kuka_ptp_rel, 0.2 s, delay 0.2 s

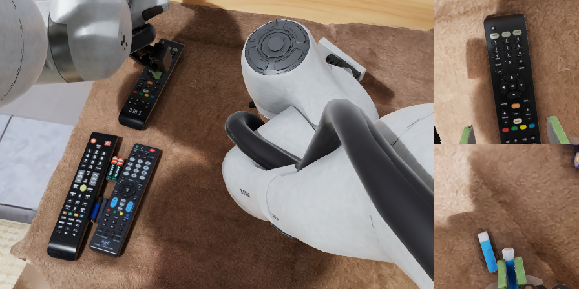R joints 41 26 -12 -115 -20 149 75, 589 -26 40, 28 -15 -95, -45 -89 0, 9. L joints -39 22 35 -122 -28 153 24, 635 269 78, 26 -3 -96, -10 -99 0, 70. Camera 152 -5 750, 48 13 -87, 27 -96 0

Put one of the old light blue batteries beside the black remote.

R: PTP_REL {A1 -0.05, A2 6.19, A3 2.76, A4 9.51, A5 0.60, A6 -2.46, A7 -4.60}
R: GRIP(0.4)
L: PTP_REL {A1 -2.39, A2 -11.22, A3 6.06, A4 -9.50, A5 13.88, A6 5.28, A7 -7.67}
L: GRIP(70.3)
